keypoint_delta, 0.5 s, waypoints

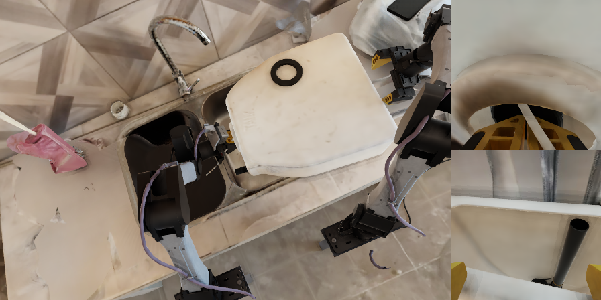R 299 781 471, -42 90 13, 17 21 -96, 90. L -120 865 372, 90 18 40, 41 -3 -91, 0. Camera 914, -17 92 35, 98 18 0

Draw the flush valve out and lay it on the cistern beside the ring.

R532564485455489445456460470 L458489474499501502498505502
